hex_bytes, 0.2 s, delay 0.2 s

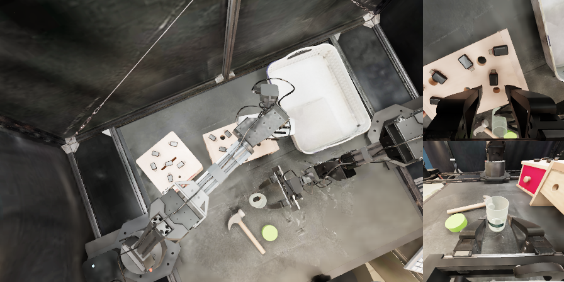R 160 1021 -21, -88 25 -40, -41 0 91, 46. L 144 897 168, -1 100 0, 100 1 -4, 31. Camera 1058, 0 99 17, 100 0 0

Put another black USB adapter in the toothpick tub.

800800800800800800FCD7F381E85E80F7F67FF792
